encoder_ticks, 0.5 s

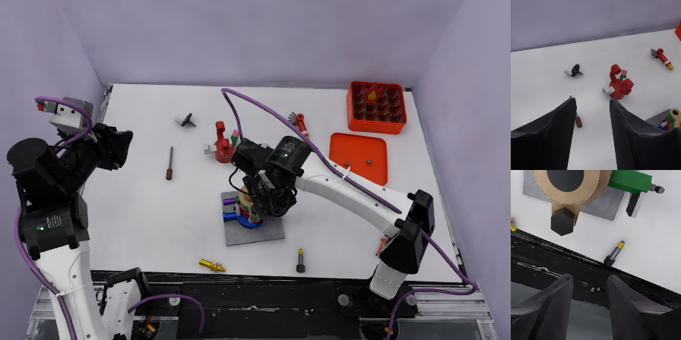R joints 57 100 99 -78 7 33, 175 -29 198, 21 9 -97, 41 -91 0, 32. L joints 18 45 68 -31 36 -1, 258 286 401, 95 -30 -12, -29 -95 9, 32. Camera -166 15 965, 51 0 -86, 0 -100 0
2700,3183,3171,1158,2129,2421,32,2257,2565,2824,1698,2453,2038,32

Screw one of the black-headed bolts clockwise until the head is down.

2685,3127,3120,1287,2041,2190,31,2257,2565,2824,1698,2453,2038,31
